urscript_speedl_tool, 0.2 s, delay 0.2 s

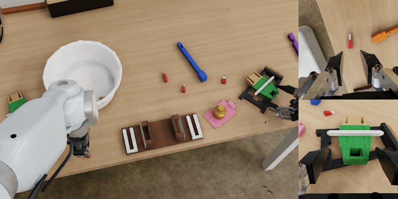R 368 980 512, -57 50 65, 73 -5 68, 70. L -172 963 328, 0 100 0, -3 0 100, 28. Camera 1010, 0 89 45, 100 0 0

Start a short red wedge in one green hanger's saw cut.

speedl(in_tool([0.001, 0.000, 0.027, 0.00, 0.00, 0.00]), a=5) # right
rq_move(90) # right
speedl(in_tool([0.001, -0.001, 0.029, 0.00, 0.00, 0.00]), a=5) # left
rq_move(197) # left
